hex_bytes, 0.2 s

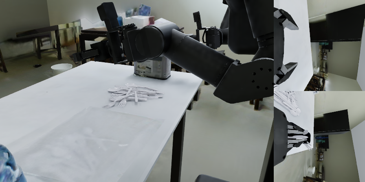R 147 223 1182, -96 16 24, 25 5 97, 22. L -172 191 802, -78 30 56, 58 -1 81, 107. Camera 392, 0 37 93, 100 0 0

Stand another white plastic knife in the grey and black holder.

8008008008047FB7F8C73800800800800800800000
